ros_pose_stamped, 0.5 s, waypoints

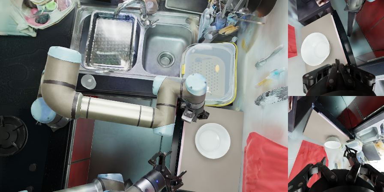R 372 -233 597, 84 -1 -54, 0 100 -1, 87. L 559 -135 452, -5 -32 -94, -47 84 -26, 1. Camera 305 -102 1660, 10 15 -98, 82 -57 0
right_pose: {position: {x: 0.3720, y: -0.2326, z: 0.5970}, orientation: {x: -0.004, y: 0.877, z: -0.006, w: 0.481}}
right_gripper: {position: 0.0869}
left_pose: {position: {x: 0.5590, y: -0.1355, z: 0.4522}, orientation: {x: 0.238, y: -0.957, z: 0.153, w: 0.066}}
left_gripper: {position: 0.0010}

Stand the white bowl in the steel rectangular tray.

right_gripper: {position: 0.0876}
left_pose: {position: {x: 0.5600, y: -0.1651, z: 0.4723}, orientation: {x: 0.140, y: -0.977, z: 0.141, w: 0.081}}
left_gripper: {position: 0.0356}
